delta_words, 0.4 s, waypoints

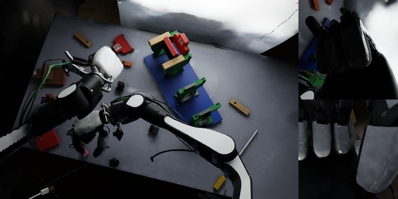R -204 859 32, -15 13 -98, 99 6 -14, 28, tips 44 101 71, 47 46 76, 26 78 11, 41 75 -2, 54 74 -18. L -171 783 280, -4 99 -14, 57 14 81, 36, tips 39 -102 76, 40 -39 79, 23 -72 15, 36 -75 1, 52 -72 -12. Camera 985, 0 97 24, 100 0 0

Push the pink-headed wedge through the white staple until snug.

R left 2 down 32 away 18 tipaway 23 ccw 10 open 6i500500500 L right 0 tipaway 0 close 2t500500500i500500500
